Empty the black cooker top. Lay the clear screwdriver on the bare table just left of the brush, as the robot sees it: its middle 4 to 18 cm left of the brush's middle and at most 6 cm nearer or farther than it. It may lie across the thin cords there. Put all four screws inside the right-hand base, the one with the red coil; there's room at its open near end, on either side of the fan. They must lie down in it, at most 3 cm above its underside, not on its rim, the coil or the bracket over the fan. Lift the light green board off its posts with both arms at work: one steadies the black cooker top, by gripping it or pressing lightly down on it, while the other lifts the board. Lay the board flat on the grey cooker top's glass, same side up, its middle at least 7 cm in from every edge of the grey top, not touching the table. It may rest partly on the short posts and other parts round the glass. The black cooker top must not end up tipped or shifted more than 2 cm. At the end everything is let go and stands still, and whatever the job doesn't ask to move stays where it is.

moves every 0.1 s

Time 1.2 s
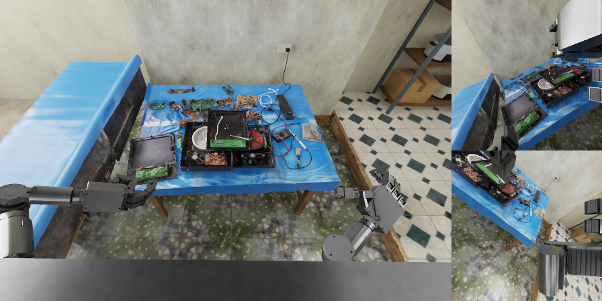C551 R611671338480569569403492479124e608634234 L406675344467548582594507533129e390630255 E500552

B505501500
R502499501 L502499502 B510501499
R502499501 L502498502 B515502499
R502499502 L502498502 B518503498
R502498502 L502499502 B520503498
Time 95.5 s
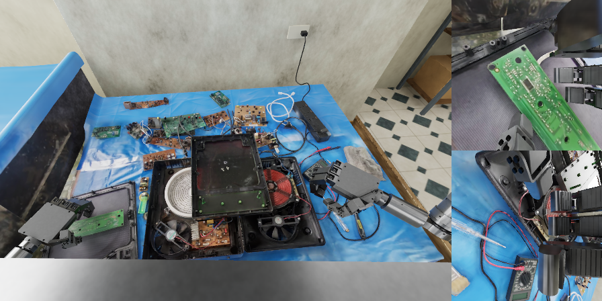C552 R572660328467594497540512409008e641611241 L364688312500600495481505598058e339589258 E500552

L500503500
L500504500
L500504500
L500503500
L500503500
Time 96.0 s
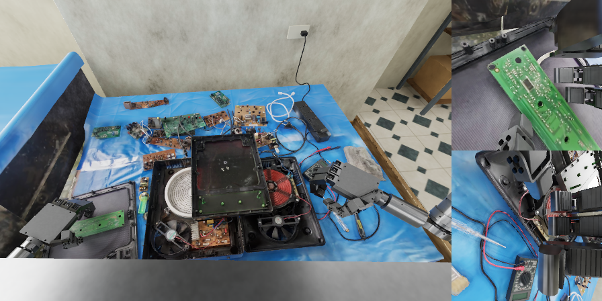C552 R572660328466594497540512409008e641611241 L364689312499600495481505598058e340590258 E500552

L499503500
R501503500e501504500 L499504500e500504501
L500503500
R500498500 L500503500
R500498500 L500503500
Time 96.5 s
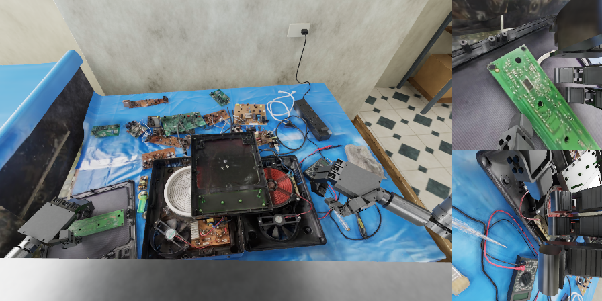C552 R577662330467594498539512409008e645614241 L368691317500600495482505598058e343592263 E500552

L500503500
L500503500
L500504500
L500504500
L499503500
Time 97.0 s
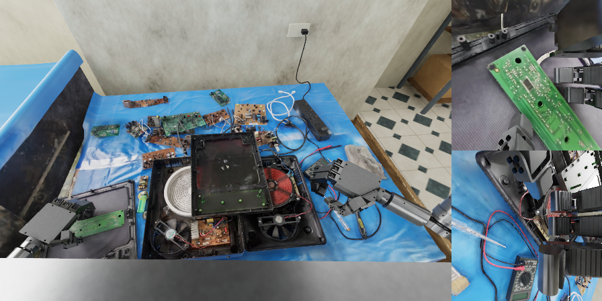C552 R576662330466594498539512409008e646614241 L368692317500600495482505598058e343593263 E500552

L500500500
R500502500 L500500500
hold
R500497500
R500498500 L500494500500500500534
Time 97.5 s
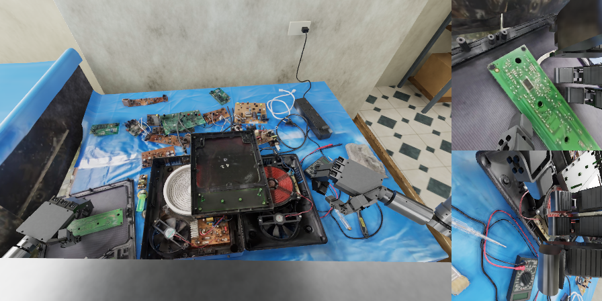C551 R577657330467594498538512408008e646610239 L368687320500600495484505599058e341587267 E500552

L500487500500500500534
L499477500500500500518
L500470500
L500468501
L501468500
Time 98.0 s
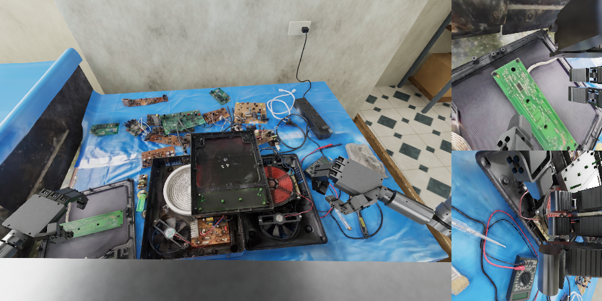C551 R577657330467594499538512408008e646610239 L369675320500600495484505599076e336577267 E500552

L507466499
L512464498
L523463496
L532464494
L537465493e495489488
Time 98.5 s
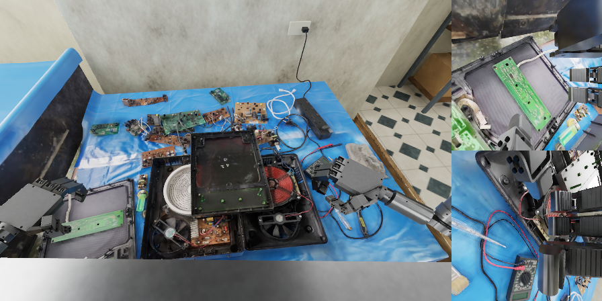C551 R577657330467594499538512408008e646610239 L381654317499600496485504599076e331564263 E500552

L538466493e496493489
L538466492
L538466491
L522481495
L506496499
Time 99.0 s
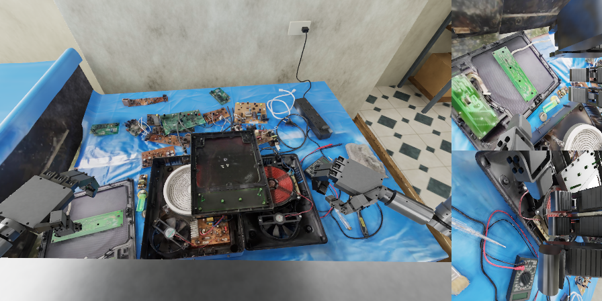C551 R577657330467594498538512408008e645610239 L397640313500600495485505599076e330563261 E500552

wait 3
B503505505
B505509511
B507512516
B509515519
B509515520
